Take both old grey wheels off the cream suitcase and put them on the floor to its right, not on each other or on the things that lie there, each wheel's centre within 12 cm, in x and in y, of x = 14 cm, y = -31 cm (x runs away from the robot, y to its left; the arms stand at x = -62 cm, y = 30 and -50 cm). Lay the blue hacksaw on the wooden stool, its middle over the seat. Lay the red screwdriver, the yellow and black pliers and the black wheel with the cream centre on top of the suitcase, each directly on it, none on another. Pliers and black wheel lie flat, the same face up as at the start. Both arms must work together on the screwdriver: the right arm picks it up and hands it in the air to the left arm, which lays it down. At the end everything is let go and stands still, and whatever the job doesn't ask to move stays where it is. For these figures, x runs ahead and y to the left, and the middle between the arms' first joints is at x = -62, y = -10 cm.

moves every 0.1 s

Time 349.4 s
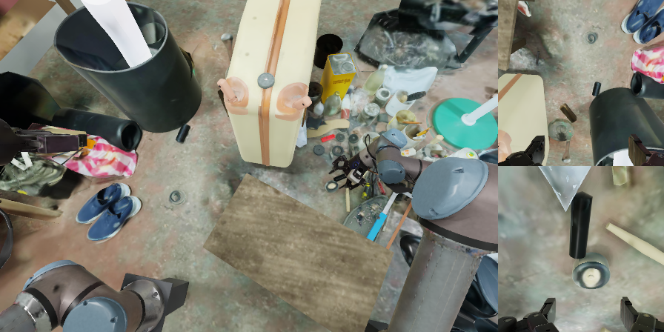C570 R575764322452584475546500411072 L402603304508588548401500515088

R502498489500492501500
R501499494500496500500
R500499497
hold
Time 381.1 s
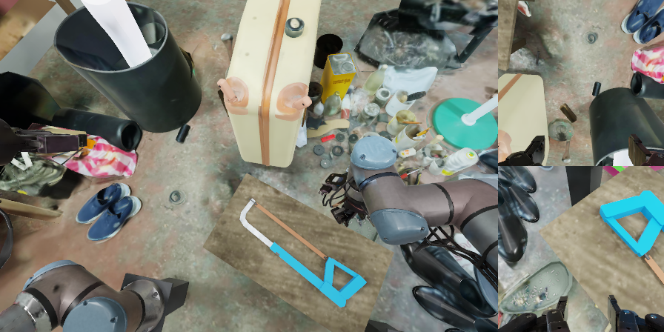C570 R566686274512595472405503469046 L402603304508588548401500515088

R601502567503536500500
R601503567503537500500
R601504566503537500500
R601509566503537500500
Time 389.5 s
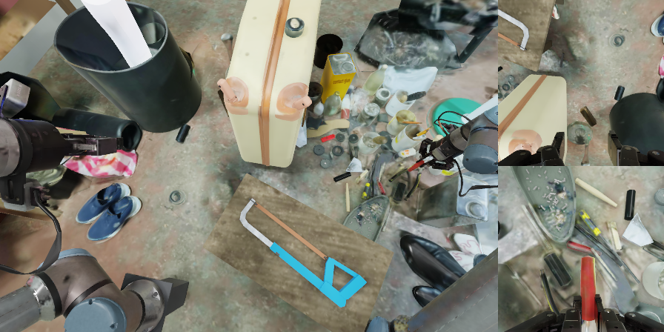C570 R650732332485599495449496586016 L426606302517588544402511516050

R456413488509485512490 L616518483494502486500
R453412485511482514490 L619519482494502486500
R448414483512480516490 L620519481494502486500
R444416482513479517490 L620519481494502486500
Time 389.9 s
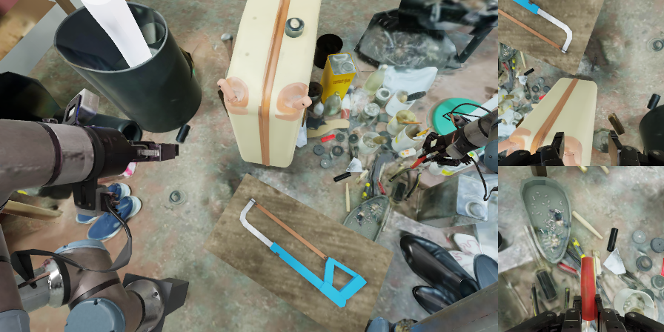C570 R640714329476597500440485579016 L451610299527587540404522516050

R437420482513478518490 L620519481494502486500
R432424482513478518490 L620519481494502486500
R428428482513478518490 L620519481494502486500
R424431482513478518490 L620520481493502486500
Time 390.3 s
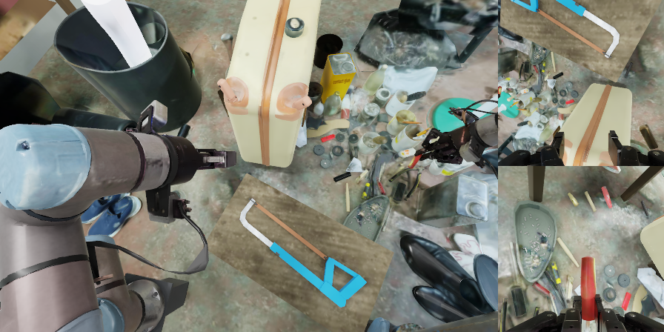C570 R623692324459591504430466562016 L483615295539585535408535516050

R421433482514478518490 L620522483493502486500
R419435482514478518490 L620523486493502485500
R417437482514478518490 L619527490494502485500
R416439482513478518490 L618531494494502485500
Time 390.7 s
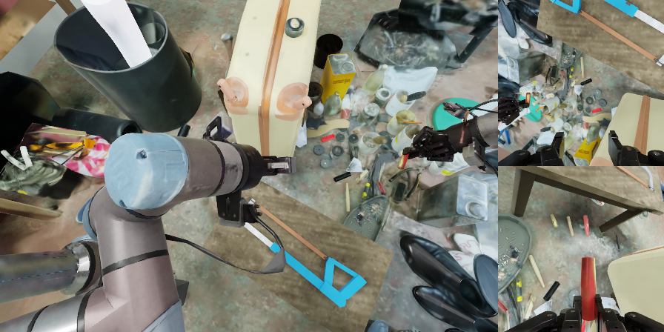C570 R604676320445583505426449544016 L512621293549582530413547515050

R418442483513479518490 L615537500494502485500
R420445484512480517490 L612541504494502485500
R427451485511482515490 L602544509494502486500
R433456486510483514490 L593545512495502487500
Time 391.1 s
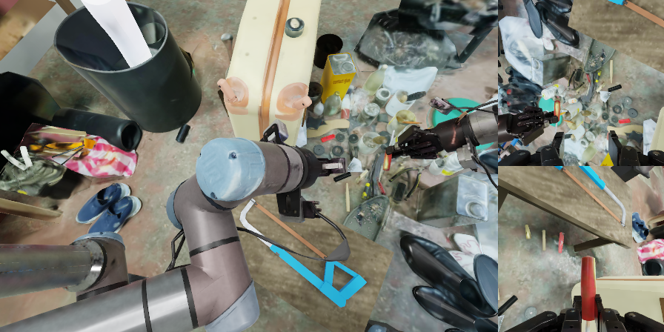C570 R585663315433574502429435526016 L538630294559576526420558514050

R444462489509486511490 L577542513495502489500
R453468491507488510490 L564538515496501491500
R464475494506491507490 L547530514497501493500
R473482495504493506490 L534523513498500495500
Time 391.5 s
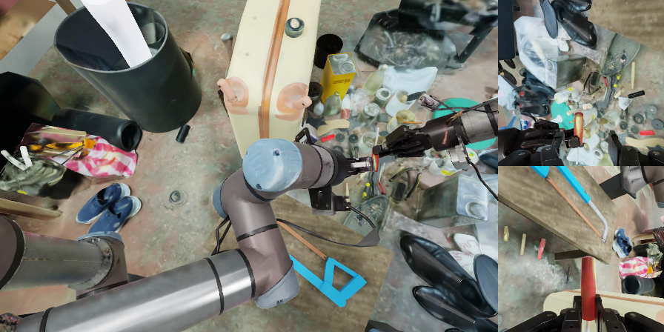C570 R573655313427568499433428515016 L555639297566572522425565513050

R483488497503496504490 L521514509499500496500
R490493499502498502490 L512508507
R495496500 L506504505
R497498501 L503502504
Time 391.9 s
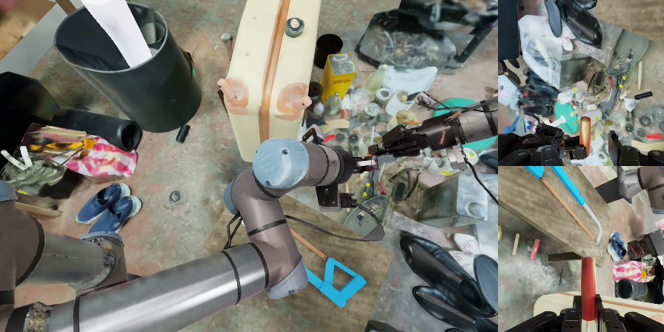C570 R570653312425566499434426512016 L559642298568570522427567513050

R498499500 L501501503
L500500502
hold
hold
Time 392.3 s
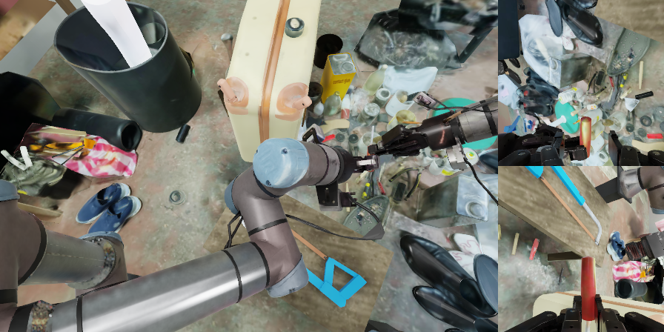C570 R570652312425566499434426511016 L559642299568570522427567513050

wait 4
L506506502
L511511504
L519520507
L525526509
L525526509
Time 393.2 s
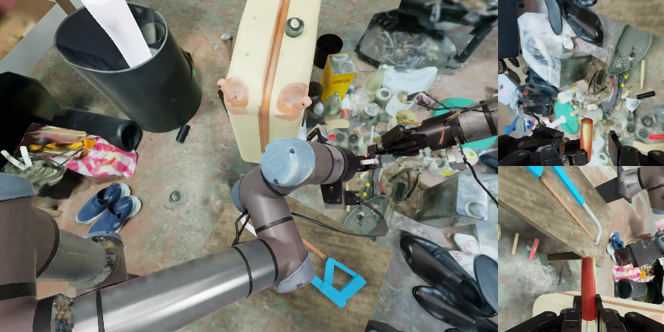C570 R570653312425566499434426511016 L563646300568570522427567513050

L523525508
L519520507
L515517505
L510511504
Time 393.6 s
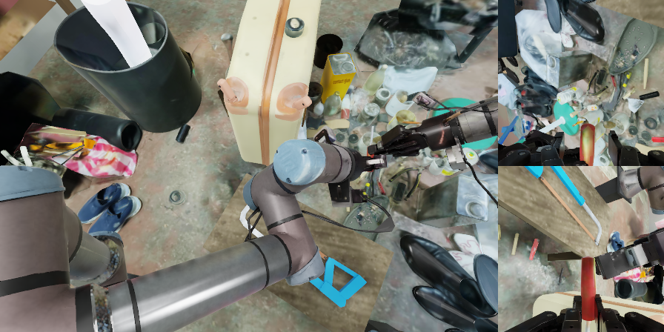C570 R570653312425566499434426511016 L568651302568570522427567513050

L507507502
L504504501
L502502501
hold
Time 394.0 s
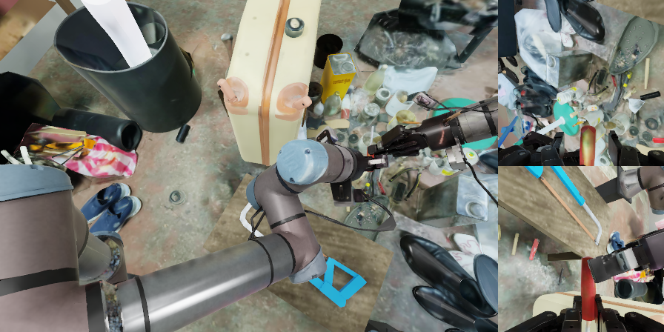C570 R570653312425566499434426511016 L569652303568570522427567513050

hold
hold
L500501500500500500460
L500500500500500500460
L500500500500500500460
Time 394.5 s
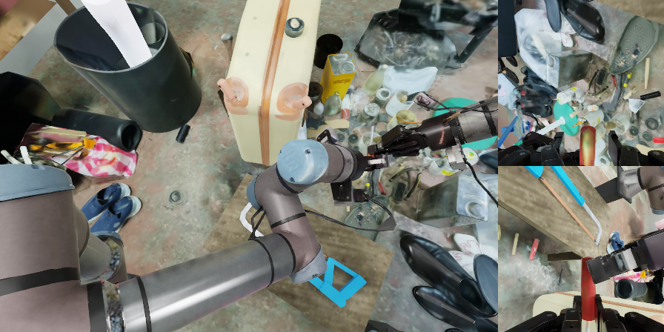C570 R570653312425566499434426511016 L569652303568570522427567513045

hold
L500500500500500500460
L500500500500500500475
L500500500500500500485
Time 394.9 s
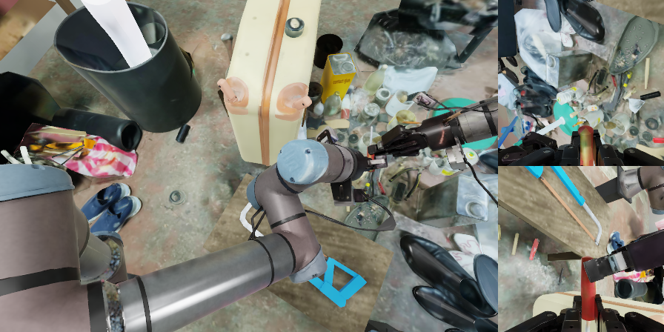C570 R570653312425566499434426511016 L569652303568570522427567513016

L500500500500500500485
L500500500500500500485
hold
R500500501500500500529
R500500501500500500529
R500500500500500500529
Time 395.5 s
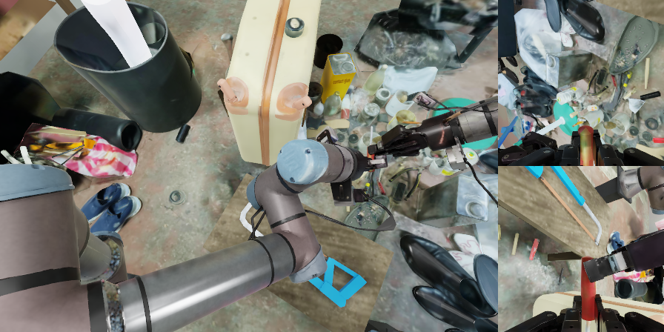C570 R570653312425566499434426511018 L569652303568570522427567513016

R500500500500500500529
R507494500500500500523
R513489500500500500506
R529483502499501499500
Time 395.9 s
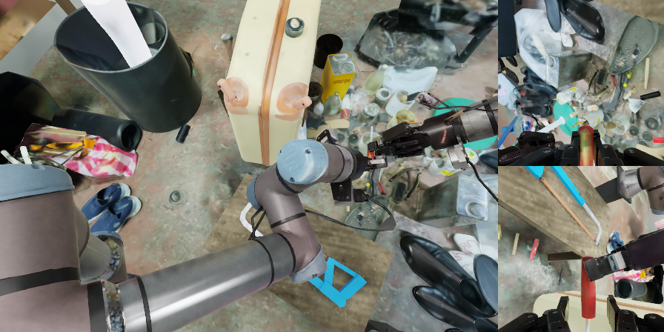C570 R571652312425566499434426511044 L569652303568570522427567513016

R543479503499503497500
R556490507499507492500 L494494498
R565502511498511489500 L488488496
R572526516498517483500 L475475494
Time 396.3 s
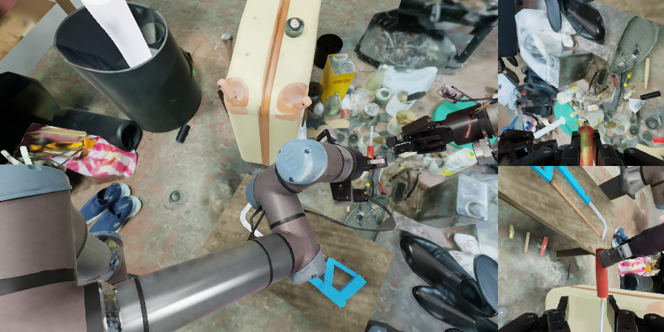C570 R581649314428569501432428514044 L569652303568570522427567513016

R576546521497522478500 L463465492500500502490
R580563524497526474500 L446451498501500504490
R582575526496529472500 L433442504501500507490
R584581527496531471500 L423436515502501511490
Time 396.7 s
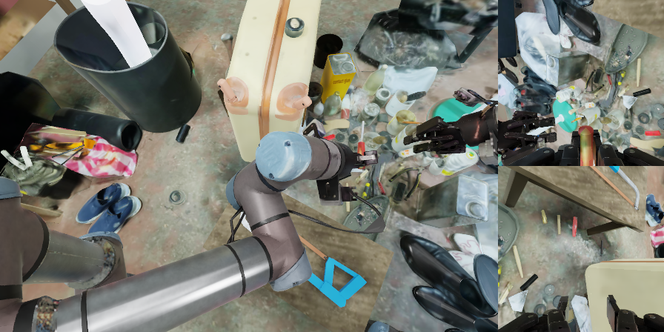C570 R602662320446583512422445531044 L557640302566572522425565513015

R585583528496531470500 L416434525503501514490
R584585527496532470500 L413436537504501517490
R583587526496532470500 L413437547504502518490
R581589524496532469500 L417446562505502519490
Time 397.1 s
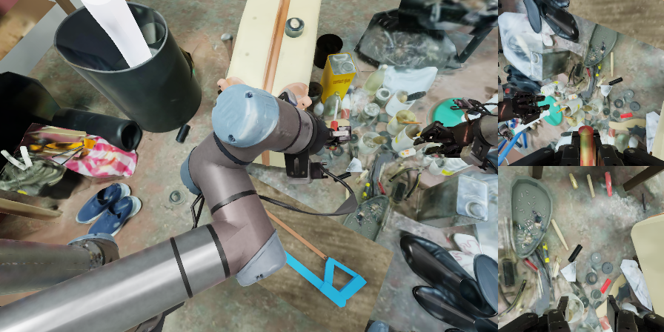C570 R622683328473594520422467553044 L537625310556579524417554516015

R578591522496532469500 L421454573505502520490
R574594518496532469500 L430466586505502520490
R570597515496532469500 L437475595505502520490
R564601510496531469500 L444486602504501519490
